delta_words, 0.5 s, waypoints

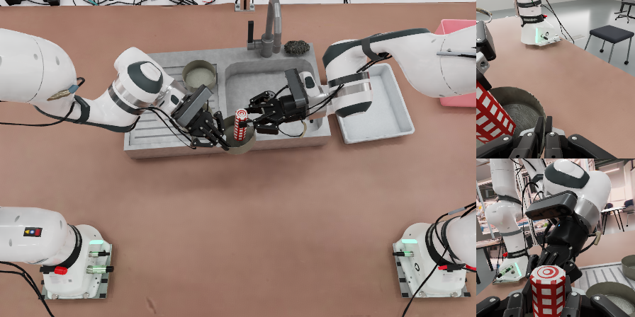R 3 788 425, -98 7 -19, -17 17 97, 39. L -43 843 366, 71 52 -48, -56 0 -83, 7. Camera 1037, -1 93 36, 100 1 0

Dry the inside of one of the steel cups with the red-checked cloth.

R right 5 down 12 near 9 tipnear 2 tipleft 2 close 39 L right 0 tipaway 0 close 7
